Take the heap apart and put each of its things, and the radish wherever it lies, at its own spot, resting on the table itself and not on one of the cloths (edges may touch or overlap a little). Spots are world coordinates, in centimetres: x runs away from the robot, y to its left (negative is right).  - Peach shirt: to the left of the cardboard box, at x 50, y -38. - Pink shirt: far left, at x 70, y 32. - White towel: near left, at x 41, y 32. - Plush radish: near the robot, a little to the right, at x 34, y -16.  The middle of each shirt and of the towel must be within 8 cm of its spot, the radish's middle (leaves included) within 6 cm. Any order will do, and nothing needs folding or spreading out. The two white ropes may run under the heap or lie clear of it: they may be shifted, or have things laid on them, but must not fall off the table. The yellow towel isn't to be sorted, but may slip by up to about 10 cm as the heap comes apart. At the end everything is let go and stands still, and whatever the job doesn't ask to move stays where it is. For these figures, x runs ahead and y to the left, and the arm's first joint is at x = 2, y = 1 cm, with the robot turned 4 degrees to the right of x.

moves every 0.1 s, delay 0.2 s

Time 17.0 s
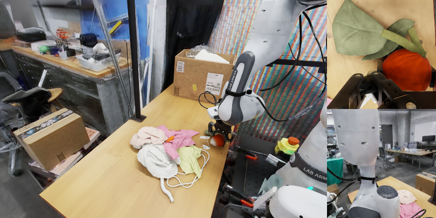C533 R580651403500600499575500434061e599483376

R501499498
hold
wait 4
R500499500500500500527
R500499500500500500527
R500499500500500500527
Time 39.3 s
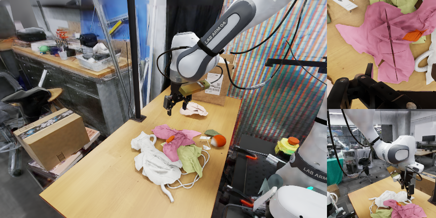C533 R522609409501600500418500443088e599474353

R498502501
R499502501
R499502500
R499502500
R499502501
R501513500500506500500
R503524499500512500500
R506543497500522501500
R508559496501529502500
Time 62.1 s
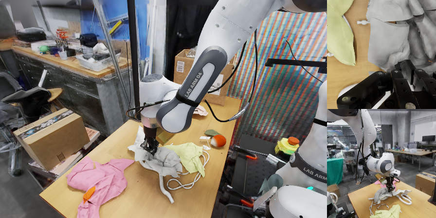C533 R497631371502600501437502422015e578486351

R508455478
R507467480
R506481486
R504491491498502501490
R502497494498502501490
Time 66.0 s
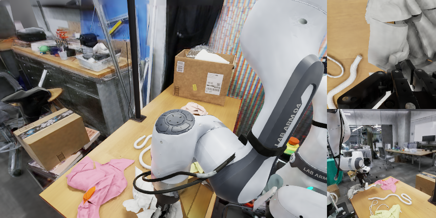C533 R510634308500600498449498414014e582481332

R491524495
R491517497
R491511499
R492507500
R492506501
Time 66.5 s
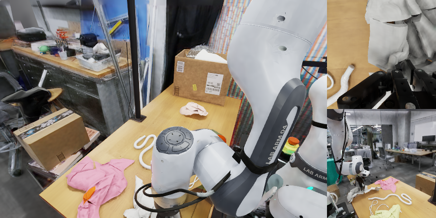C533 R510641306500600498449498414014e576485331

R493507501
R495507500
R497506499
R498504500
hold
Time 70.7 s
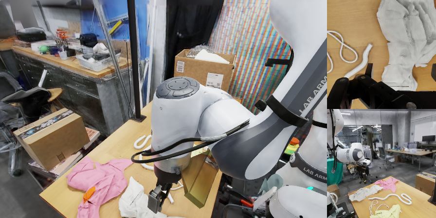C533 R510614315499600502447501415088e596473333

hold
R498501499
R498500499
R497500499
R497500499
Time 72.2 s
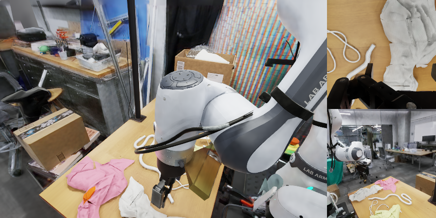C533 R511613315500600500448500415088e599472333

hold
hold
hold
hold
hold
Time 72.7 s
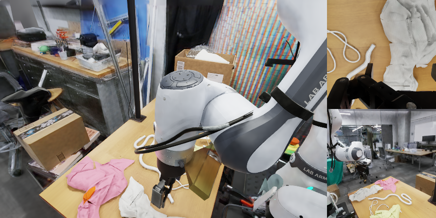C533 R511613315500600500448500415088e599472333

done
